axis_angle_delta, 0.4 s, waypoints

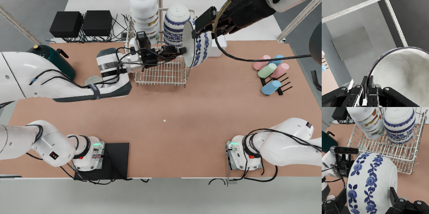R 293 -112 648, 37 43 -82, 31 -89 -32, 77. L 349 -71 531, 8 -98 19, -41 14 90, 8. Camera -55 18 936, 36 1 -93, -1 -100 -2

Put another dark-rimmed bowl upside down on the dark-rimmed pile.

right position: 0.1 -0.2 -0.2; rotation: -0.92 -0.35 -0.20 0.3; gripper: 3.7
left position: 0.1 0.0 0.1; rotation: -0.14 -0.89 0.44 0.3; gripper: 4.0
